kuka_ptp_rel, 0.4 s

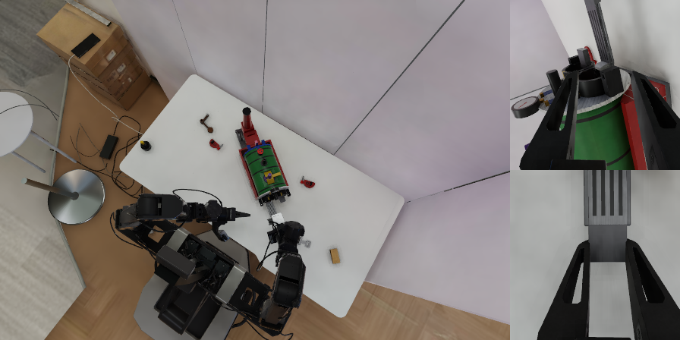R joints 17 114 -27 -29 19 -28, 302 -180 69, 40 46 -79, 78 -63 2, 25. L joints -55 125 -33 -64 -3 96, 259 -51 118, 48 -74 -47, -18 44 -88, 39. Camera 165 -159 1323, 22 14 -97, 53 -85 0

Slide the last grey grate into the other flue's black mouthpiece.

R: PTP_REL {A1 -0.82, A2 -1.16, A3 1.09, A4 -0.08, A5 0.54, A6 -0.92}
R: GRIP(0.0)
L: GRIP(39.9)
